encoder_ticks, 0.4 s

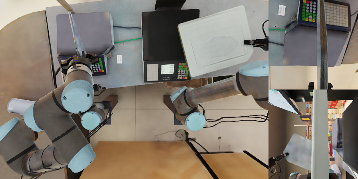R joints 30 -48 68 -17 -59 89, 442 -534 278, 3 100 4, 0 4 -100, 26. L joints 32 -118 82 -57 -60 291, 349 256 554, 44 25 -86, -24 96 15, 17. Camera 274 35 1255, -8 2 -100, 0 -100 -2
2385,1497,2826,1856,1376,3056,26,2417,706,2986,1403,1369,5364,17

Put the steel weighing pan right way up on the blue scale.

2385,1497,2826,1856,1376,3056,0,2398,697,3041,1430,1430,5485,0
